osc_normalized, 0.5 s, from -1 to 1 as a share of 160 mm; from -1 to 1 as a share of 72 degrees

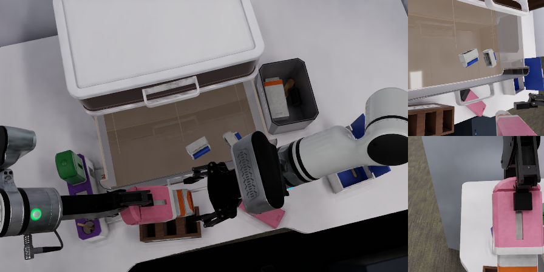R 258 17 264, 1 71 -70, 100 -1 1, 58. L 263 110 311, -1 -71 -71, -1 -71 71, 33. Camera 159 27 978, 27 -6 -96, -21 -98 0

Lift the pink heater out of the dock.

[0.005, 0.127, -0.133, 0.000, 0.000, 0.000, -0.72, 0.002, 0.002, -0.001, 0.000, 0.000, 0.000, 0.98]
